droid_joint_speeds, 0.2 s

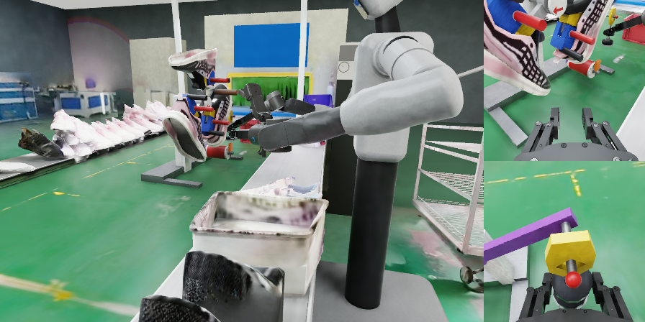R joints 22 27 -16 -95 51 44 -37, 614 -304 102, 85 -14 -52, -17 -99 -1, 46. L joints 15 73 11 -109 -61 -13 -27, 433 203 164, 64 -75 -14, -76 -65 0, 27. Camera 146 1144 328, 27 -93 -25, -96 -28 1

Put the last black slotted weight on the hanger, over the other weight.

[-0.06, 0.01, -0.07, 0.13, -0.08, -0.18, 0.10, 0.98, 0.00, 0.00, 0.00, 0.00, 0.00, 0.00, 0.00, 0.63]
